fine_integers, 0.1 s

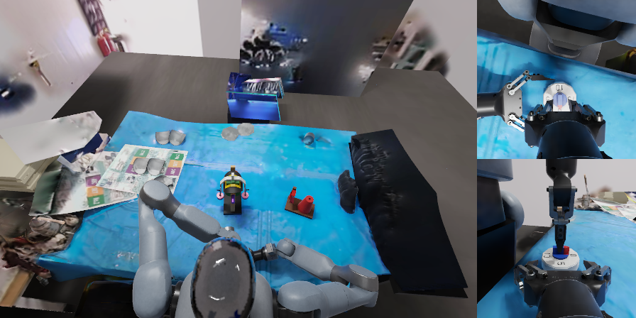R 218 -6 19, -20 92 -35, 98 21 0, 98. L 212 8 56, 0 1 -100, -22 98 1, 34. Camera -56 -20 1242, 62 1 -79, 6 -100 3
21783,-618,1857,-12767,-15810,-8891,9771,21210,818,5585,3442,-31213,-109,3393

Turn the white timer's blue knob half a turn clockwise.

21743,-242,1665,-12802,-15800,-8866,9847,21324,744,5283,3480,-31217,-47,3388
